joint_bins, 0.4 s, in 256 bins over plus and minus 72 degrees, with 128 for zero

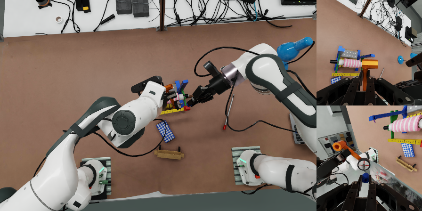R joints -1 -8 27 -119 67 94 3, 343 -82 453, -44 77 -46, -15 -57 -81, 20. L joints -39 -12 -12 -120 -2 141 -68, 388 18 454, 38 -41 -83, 17 -85 50, 14. Camera 237 72 1203, 14 -1 -99, -7 -100 0

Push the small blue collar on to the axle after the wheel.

128 128 128 128 128 128 128 0 128 128 128 128 128 128 128 0
